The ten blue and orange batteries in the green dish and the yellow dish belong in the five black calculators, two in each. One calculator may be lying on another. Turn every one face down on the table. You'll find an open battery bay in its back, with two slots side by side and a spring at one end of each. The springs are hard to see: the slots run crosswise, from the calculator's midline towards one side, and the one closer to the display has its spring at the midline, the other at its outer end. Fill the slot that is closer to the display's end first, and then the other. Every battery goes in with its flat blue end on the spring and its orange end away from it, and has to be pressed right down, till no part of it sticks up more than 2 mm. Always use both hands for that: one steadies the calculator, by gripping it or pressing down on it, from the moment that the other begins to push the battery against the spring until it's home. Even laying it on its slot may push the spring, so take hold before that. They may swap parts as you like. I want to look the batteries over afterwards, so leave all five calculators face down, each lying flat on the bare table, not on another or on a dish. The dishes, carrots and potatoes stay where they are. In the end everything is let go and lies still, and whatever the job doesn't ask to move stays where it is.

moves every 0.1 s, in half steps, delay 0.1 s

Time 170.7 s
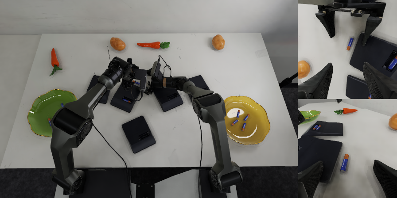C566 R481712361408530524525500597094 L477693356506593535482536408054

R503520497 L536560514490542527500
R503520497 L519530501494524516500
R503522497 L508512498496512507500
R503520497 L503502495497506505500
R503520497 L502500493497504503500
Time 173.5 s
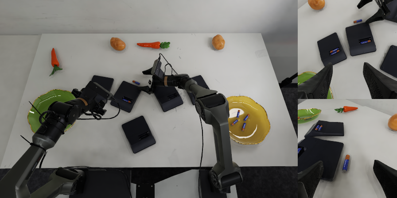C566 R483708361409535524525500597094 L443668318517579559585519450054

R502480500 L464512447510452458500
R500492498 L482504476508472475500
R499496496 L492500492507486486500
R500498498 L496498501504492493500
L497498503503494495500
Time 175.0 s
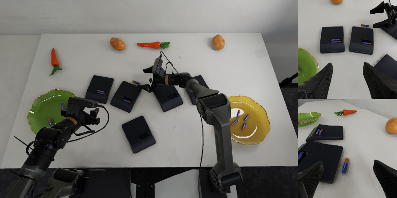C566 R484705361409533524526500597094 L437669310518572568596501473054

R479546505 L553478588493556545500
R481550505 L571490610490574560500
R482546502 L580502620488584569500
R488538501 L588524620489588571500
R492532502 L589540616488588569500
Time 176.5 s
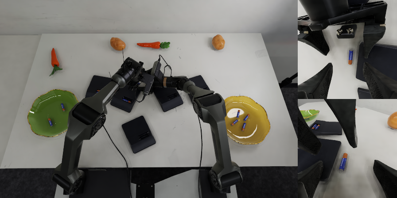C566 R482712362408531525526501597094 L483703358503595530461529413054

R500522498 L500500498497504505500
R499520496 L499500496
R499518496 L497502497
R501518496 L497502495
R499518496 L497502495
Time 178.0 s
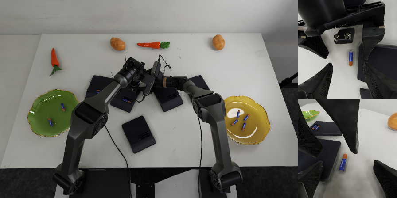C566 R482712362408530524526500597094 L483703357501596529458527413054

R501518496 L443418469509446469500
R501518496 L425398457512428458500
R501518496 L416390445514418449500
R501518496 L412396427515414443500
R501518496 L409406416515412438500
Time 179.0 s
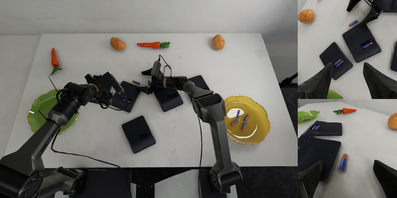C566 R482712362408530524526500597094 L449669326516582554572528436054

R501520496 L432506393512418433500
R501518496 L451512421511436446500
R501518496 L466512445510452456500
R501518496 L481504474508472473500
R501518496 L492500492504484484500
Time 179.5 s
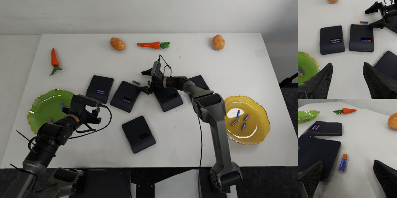C566 R482712362408530524526500597094 L438669310517574565595505470054

R501518496 L499498502504492491500
R501518496 L499498504504494493500
R501518496 L499498504505496495500
R501518496 L499498502503496495500
R501518496
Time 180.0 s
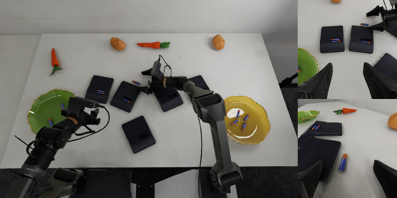C566 R482712362408530524526500597094 L437669309517572567596501474054

R501518496
R501518496
R500518494
R501518496
R501520496 L508496515498508509500
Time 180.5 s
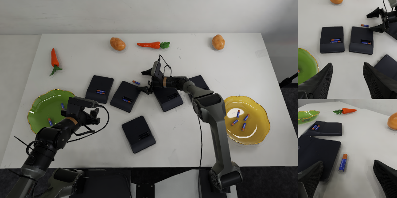C566 R482712362408530524526500597094 L437669310518572568597500475054

R501520496 L515492527498518515500
R501518496 L534484562496538534500
R501518496 L551482586494558549500
R501518496 L568490609491576562500
R501518496 L580502620489586571500
R501520496 L588522620489592571500
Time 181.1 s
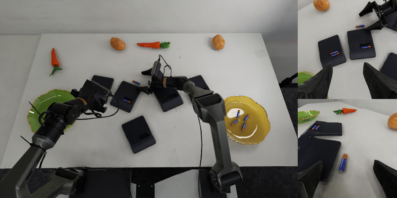C566 R482712362408530524526500597094 L447667325519578559583520447054

R501518496 L591540617487592571500
R501518496 L590562605488592569500
R501520496 L592576596487590565500
R500518494 L591594584486590561500
R501518496 L589604575486588559500
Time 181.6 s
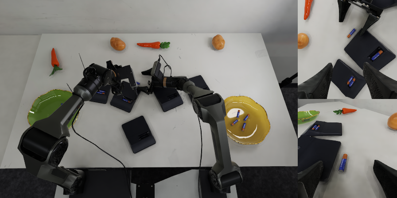C566 R482712362408530524526500597094 L469681350512590541515539409054

R501518496 L580606556489582554500
R501520496 L571604544489576548500
R501518496 L550580527491558537500
R501518496 L535560516493542529500
R501518496 L516530504494524518500
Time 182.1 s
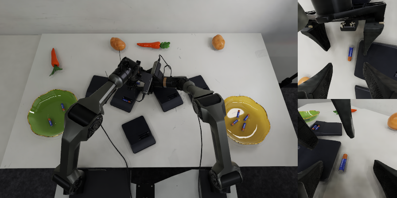C566 R482712362408530524526500597094 L482701357504595531466531411054

R501518496 L506510500497514511500
R501518496 L499500496498508509500
R501518496 L499500496498504507500
R501518496 L499500494498504507500
R501520496 L499500494498504507500
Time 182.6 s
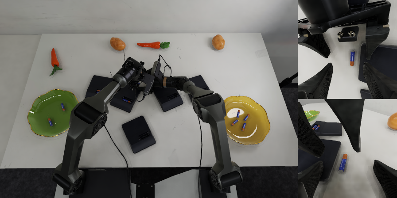C566 R482712362408530524526500597094 L483703358503595531459529413054

R501518496 L499502494499504504500
R501518496
R501520496
R501520496
R500518494
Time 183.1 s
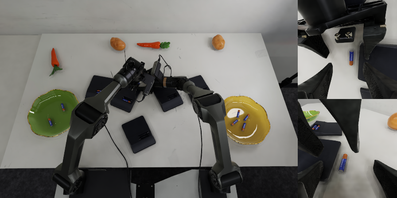C566 R482712362408530524526500597094 L483703358501595530457528414054

R499514496 L492488494501492496500
R499510496 L483474490502484491500
R501496496 L462442479505464480500
R503480495 L446414472511446468500
R507464496 L428392460514428455500
R511448493 L419384448515420447500
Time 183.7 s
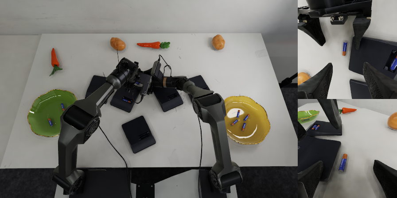C566 R482712362408531525526500597094 L477695353502595531475531408054

R513444495 L415392431516414440500
R510442498 L412402421515410438500
R509446504 L413420408515408436500
R508454506 L413432400515408435500
R508460506 L415454389515408430500
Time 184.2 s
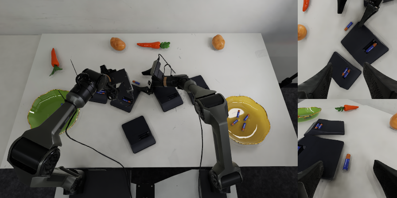C566 R482710360409535523524499597094 L458674337513588545541537417054

R508460506 L416470385516408426500
R506460507 L425488391515412428500
R506460509 L433500399515418430500
R506466507 L453504427513436443500
R503478503 L467504451512452456500
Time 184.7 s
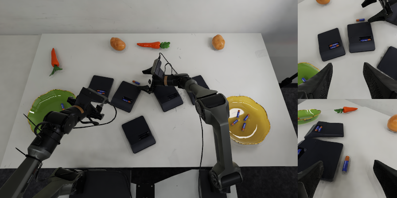C566 R483707361409534524526500597094 L440670314517577561590513459054

R500488500 L484496479508472473500
R497494497 L495492495506484484500
R497498497 L499490504506492490500
R497498497 L500492506506494492500
L500492506505496495500
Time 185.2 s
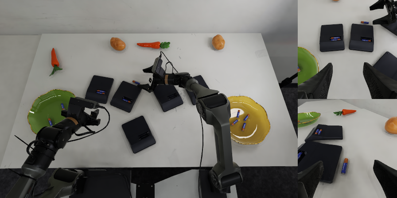C566 R484705361409533524526500597094 L437670309517574566596502473054

L500492508505496495500
L500494506505496497500
L499494504
hold
hold
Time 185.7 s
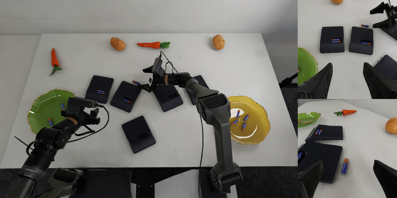C566 R483705361409533524526500597094 L437669310517571568597500476054

hold
hold
R496508499 L508496515498510509500
R492516502 L515492527496518516500
R486532503 L536484561494540533500
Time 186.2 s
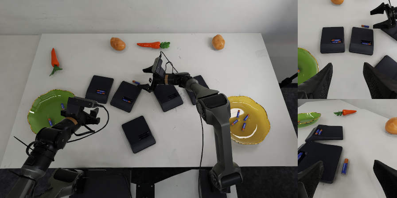C566 R483705361409533524526500597094 L437668311517571568596502474054

R483546506 L552480586491558548500
R483550504 L572490608490576560500
R487548505 L582502620488584569500
R493540506 L590522620488590569500
R498534507 L593540617488590569500
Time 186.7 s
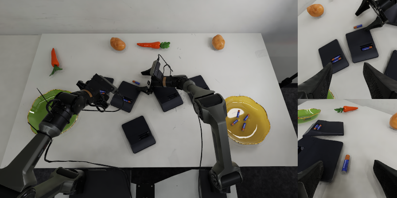C566 R481712361409533523525501597094 L450668330518581556572528437054

R500528506 L595562606487590565500
R501528504 L597576597487588563500
R500528502 L593594584486588559500
R502526501 L592604572485586557500
R502528501 L582606556486580551500
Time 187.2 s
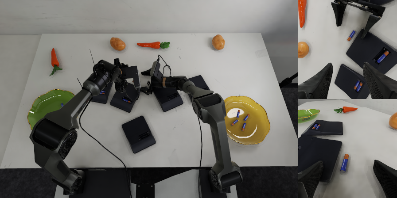C566 R481712361408532524525500597094 L471684351510591540508540409054

R502528501 L574604541485574547500
R502528501 L554582526488556536500
R502528500 L538560513490542527500
R502526500 L519532503494524516500
R502524501 L508512498496512509500
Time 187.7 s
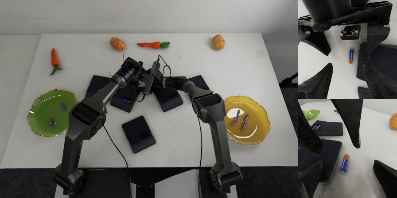C566 R481712362408531524525500597094 L483703358502595531461529413054

R504524501 L502502493497506505500
R504524501 L502500493497504503500
R504524501499500494500 L502500493
R504522499 L502500493
R503520497 L503500495
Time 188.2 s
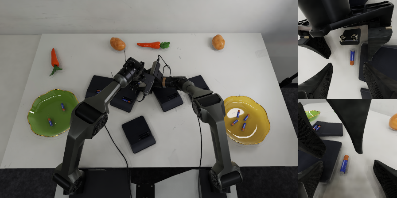C566 R480712362408530524525500597094 L483703359501595531459529414054

R503520497 L503502495
R504520499 L501502496
R504518499
R504518499
R506518499
R506518499 L491488496501492496500
R503518497 L484474492502484491500
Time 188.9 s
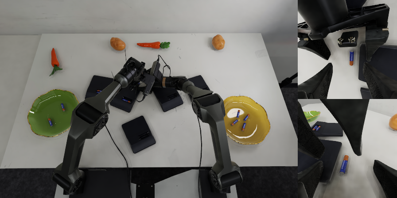C566 R480712362407530524525501597094 L483703358500595530457527414054

R503518497 L462442479505464480500
R503518497 L445416469509446469500
R506518499 L425394455514428455500
R506518499 L416386445516420449500
R504518499 L410394430516414442500
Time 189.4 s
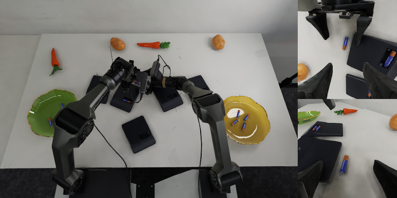C566 R480712362407530524525501597094 L474690351505594534487534407054

R503518497 L409404418515412438500
R503518497 L410424405515410436500
R503518497 L410436397515408435500
R504518499 L412458388514408431500
R506518499 L413474384513408427500
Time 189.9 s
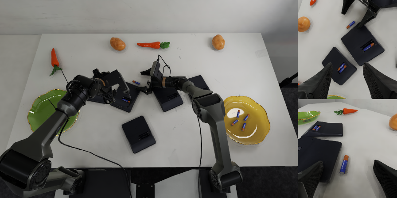C566 R480712362407530524525501597094 L455671333514586549554535423054

R506518499 L424492387513414429500
R503518497 L432504395514420433500
R503518497 L452508423511438446500
R503518497 L466508447510452458500
R504518499 L482502476508472473500
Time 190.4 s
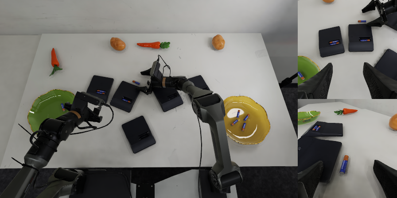C566 R480712362407530524525501597094 L439669311517575563594508465054

R504518499 L490498494506484484500
R504518499 L497496503506492492500
R504518499 L499496504505496497500
R506518499 L497496505505496497500
R506518499 L497496505503496497500
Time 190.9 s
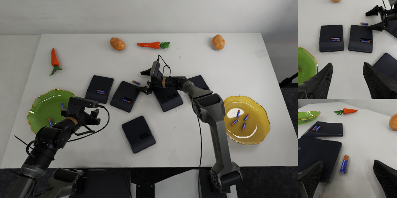C566 R480712362407530524525501597094 L437670309518573566597500474054

R503518497 L497498505
R503518497
R503518497
R506518499
R506518499
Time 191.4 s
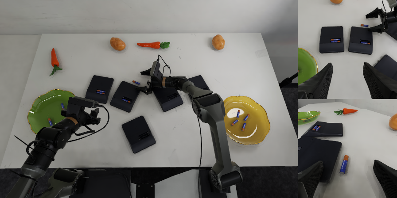C566 R480712362407530524525501597094 L437669310518572567597500475054

R503518497 L507496513500510508500
R503518497 L515490527498518515500
R503518497 L536482561496540534500
R503518497 L553478588493558547500
R503518497 L572490608490576560500
R506518499 L581504618488584567500
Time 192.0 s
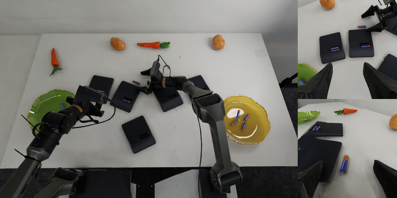C566 R480712362407530524525501597094 L443667320518576563589515456054

R506518499 L590524620488590569500
R504518499 L593540617488590569500
R503518497 L595562606487590565500
R503518497 L594576596487590563500
R503518497 L593592582486588559500
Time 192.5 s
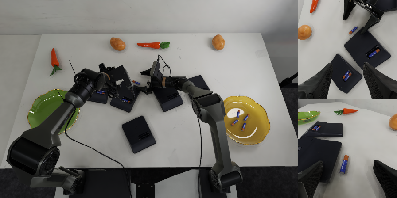C566 R480712362407530524525501597094 L463675344514588546535539415054

R503518497 L592604572485586557500
R506518499 L584606555486580551500
R506518499 L575604543487574547500
R504518499 L553582524488556536500
R503518497 L538560513490542527500
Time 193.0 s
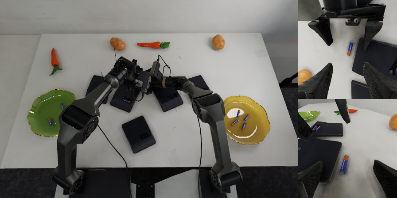C566 R480712362407530524525501597094 L481700357504595532468532411054

R503518497 L519530501494524516500
R503518497 L510512498496512509500
R506518499 L503502495497506505500
R506518499 L502500493497504503500
R506518499 L502500493497504503500
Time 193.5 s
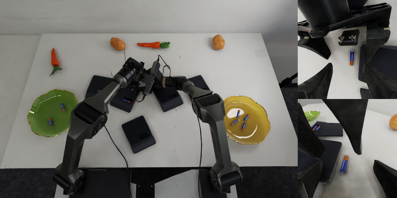C566 R480712362407530524525501597094 L483703358501595531459529413054

R503518497 L502502493
R503518497 L502502493
R503518497 L500502494
R503518497
R503518497
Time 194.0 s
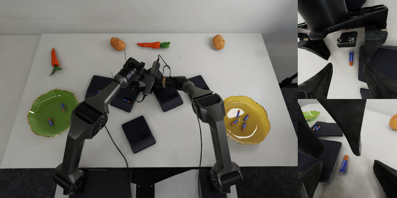C566 R480712362407530524525501597094 L483703358501595530457528414054

R506518499
R506518499
R504514499 L493486496501492496500
R501510498 L484474492502484491500
R503496497 L462442479505464480500
R506480499 L442416467509446469500
R512464497 L425396455512430456500
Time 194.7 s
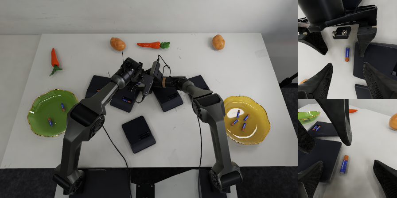C566 R480712362408530524525501597094 L480699354501595530466529410054

R514446497 L417388447516420449500
R512444497 L412396429515414443500
R512440499 L409406418514410441500
R510446506 L410424403513408437500
R508452506 L410436395514408433500
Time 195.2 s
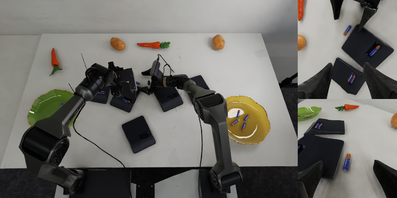C566 R482710360409535522524500597094 L463677342511590542527538412054

R503458505501502506500 L412458386514408431500
R503460505 L415474381515408428500
R503460505 L424494387513414429500
R501458506501502506500 L431504396514418433500
R501464506 L450510424511438446500
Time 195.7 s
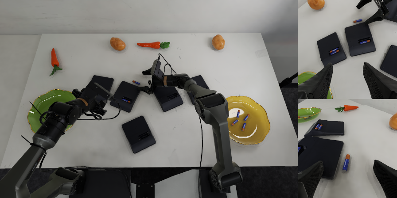C566 R483709361409535523524500597094 L444668318517579559585519450054

R500476502 L466510447510452458500
R500488500 L482504476508472473500
R500496498 L492498492506484484500
L497496503504492493500
L499496504505494495500
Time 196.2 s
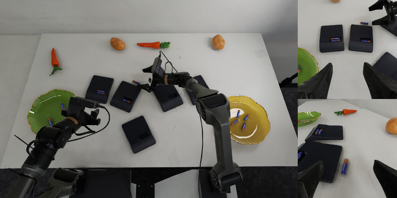C566 R483705361409534524525500597094 L437670309517573566596502473054

L497498505505496495500
L497498505505496497500
hold
hold
hold
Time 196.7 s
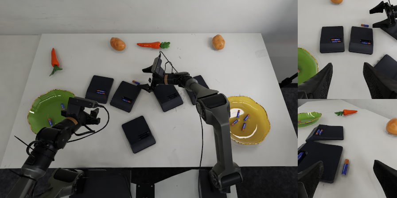C566 R483705361409533523525500597094 L437669310517572568597500475054

hold
hold
R496508501 L507496513498508507500
R492516502 L515490527496518516500
R485530506 L535482559494540533500
R479546507 L552480586491558548500
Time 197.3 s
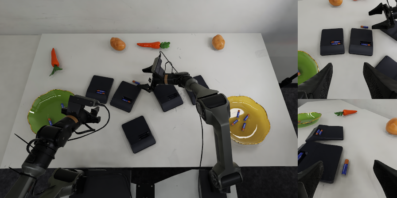C566 R483705361409533524525500597094 L438668312518572567596503471054

R481550505 L570492608490574560500
R482546502 L580504620488584569500
R488540501 L588524620488588569500
R492534502 L589540616488590567500
R496528501 L590562605487588565500
